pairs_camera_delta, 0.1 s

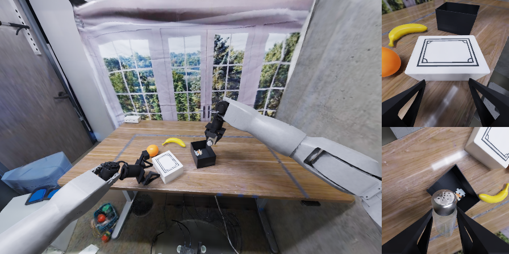R 117 80 693, -19 86 47, -88 -36 30, 46. L -196 232 648, 66 23 71, 60 40 -69, 89. Base. Camera 574, 0 -86 -51

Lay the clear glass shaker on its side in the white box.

R: position x=-18 y=+22 z=+8 rotation rx=+1.1 ry=-1.4 rz=-7.0 grip=-7 | L: position x=+0 y=+0 z=+0 rotation rx=+0.1 ry=+0.0 rz=+0.0 grip=-1 | base forward=+0 left=+0 turn_left=+0.0
